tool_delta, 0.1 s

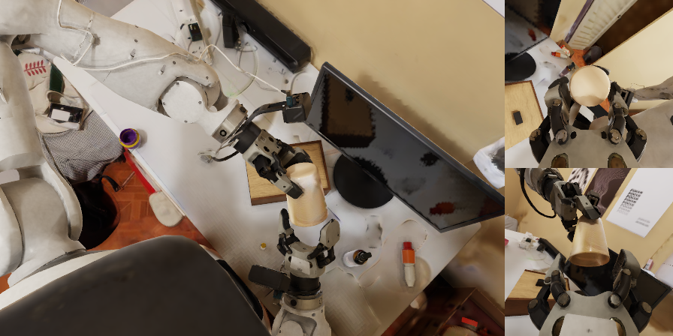R 101 738 116, 0 -45 89, 80 -53 -27, 95. L 86 699 173, 77 29 -56, -24 -68 -69, 67. Camera 1041, 0 96 27, 100 0 0

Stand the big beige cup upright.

R500499506500500500499 L500500500500500500459
